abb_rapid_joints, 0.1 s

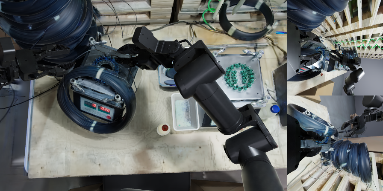R joints -38 -15 37 -104 -6 59 47, 509 93 330, 25 77 -59, 95 -31 0, 24. L joints -12 60 -6 -102 37 23 -61, 485 258 379, 34 -81 -47, -92 -39 0, 45. Camera 197 16 1097, 21 0 -98, -2 -100 0
T_ROB_R: MoveAbsJ [-38.3,-14.5,37.5,-103.6,-6.1,58.9,46.7], vmax, fine, tool0;
T_ROB_R: g_MoveTo 24.5;
T_ROB_L: MoveAbsJ [-12.3,60.3,-5.7,-101.8,36.7,23.5,-60.7], vmax, fine, tool0;
T_ROB_L: g_MoveTo 44.9;

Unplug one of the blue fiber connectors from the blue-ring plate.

T_ROB_R: MoveAbsJ [-38.6,-13.3,38.3,-101.4,-5.9,57.7,46.0], vmax, fine, tool0;
T_ROB_R: g_MoveTo 22.9;
T_ROB_L: g_MoveTo 43.3;
